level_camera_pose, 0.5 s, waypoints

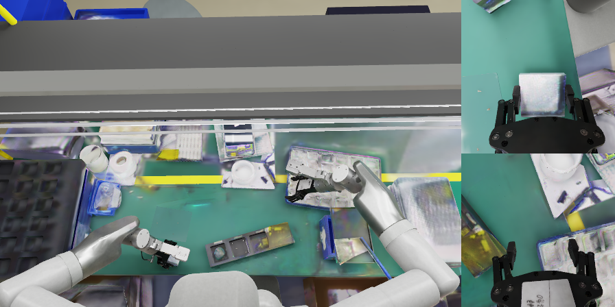R 197 1136 411, -54 82 20, 35 0 94, 69. L -244 1267 195, 33 94 -9, -26 0 -97, 56. Camera 1315, -2 90 44, 100 2 0
R549784353446582520535500594069 L439817299533594491474500403056

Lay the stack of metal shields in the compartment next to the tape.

L448803300538593495484501401042
